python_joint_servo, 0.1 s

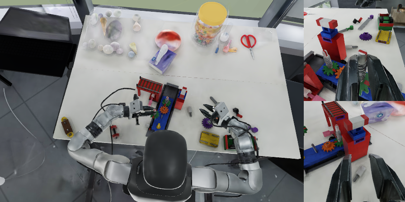R joints -7 -72 -10 -18 61 28 38, 299 -173 160, 61 69 -38, 75 -66 0, 22. L joints -35 71 -36 -14 -59 0 -41, 267 45 152, 21 -95 -23, -98 -20 -6, 10. Camera -41 37 993, 39 2 -92, 9 -100 2
right.servo_j([-0.130, -1.250, -0.166, -0.306, 1.062, 0.486, 0.672])
right.gripper.move(0.022)
left.servo_j([-0.609, 1.235, -0.626, -0.253, -1.023, 0.000, -0.713])
left.gripper.move(0.010)

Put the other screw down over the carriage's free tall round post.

left.servo_j([-0.779, 1.126, -0.687, -0.156, -0.995, 0.102, -0.799])
left.gripper.move(0.000)
